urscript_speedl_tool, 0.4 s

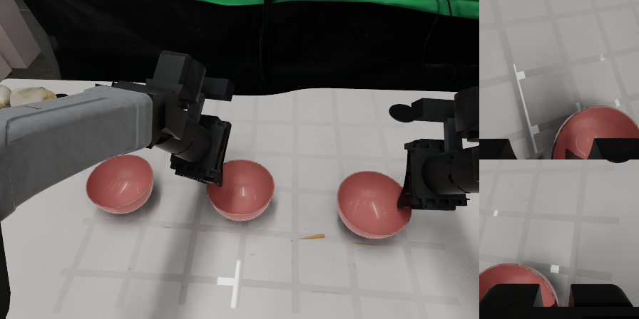R 252 489 301, -15 83 54, 99 15 4, 3. L -66 486 356, 31 85 42, 92 -15 -37, 24. Camera 535, -3 77 64, 100 4 0

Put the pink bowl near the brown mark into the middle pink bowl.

speedl(in_tool([0.021, -0.003, -0.028, 0.00, 0.00, 0.01]), a=5) # right
rq_move(255) # right
speedl(in_tool([0.026, 0.008, -0.046, 0.00, 0.00, 0.00]), a=5) # left
rq_move(173) # left
